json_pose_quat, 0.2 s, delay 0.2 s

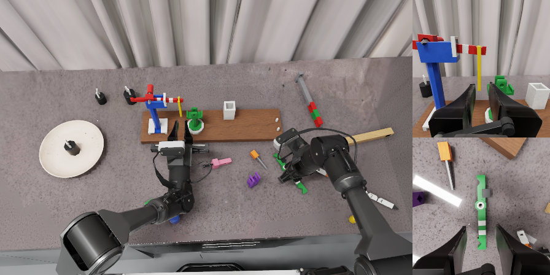R 292 -253 63, 17 3 -99, 52 -85 6, 38. L 412 70 119, 100 -2 -1, -2 -100 -1, 18. Camera 2 9 852, 45 -1 -89, -3 -100 0
{"right": {"position": [0.292, -0.253, 0.063], "rotation": [0.007, 0.959, 0.270, 0.085], "gripper": 0.038}, "left": {"position": [0.412, 0.070, 0.119], "rotation": [0.006, 0.711, -0.010, 0.703], "gripper": 0.018}}

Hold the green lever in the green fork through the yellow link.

{"right": {"position": [0.293, -0.255, 0.061], "rotation": [0.012, 0.960, 0.267, 0.082]}, "left": {"position": [0.412, 0.073, 0.123], "rotation": [0.003, 0.706, -0.005, 0.708], "gripper": 0.019}}
